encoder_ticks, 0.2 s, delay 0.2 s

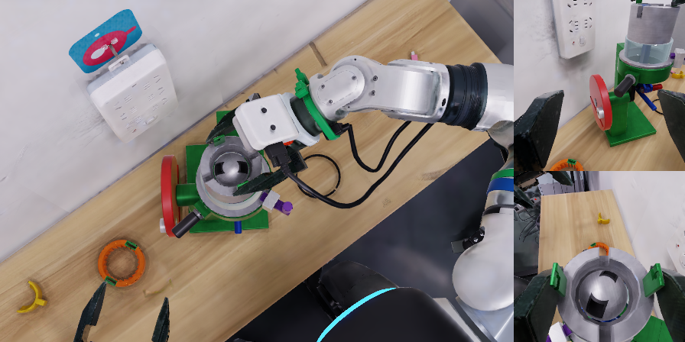R joints -72 -67 46 -15 67 34 35, 282 -17 298, 15 86 -49, 99 -17 1, 63. L joints 21 79 -13 -11 -64 -40 -32, 226 167 244, 62 -78 -5, -78 -62 0, 69. Camera 127 59 1050, 17 -12 -98, -60 -80 0
1228,1287,2573,1882,2812,2438,2449,63,2291,2951,1895,1919,1321,1588,1678,69

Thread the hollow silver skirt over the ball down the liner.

1273,1309,2605,1887,2767,2401,2428,51,2291,2951,1895,1919,1321,1588,1678,70
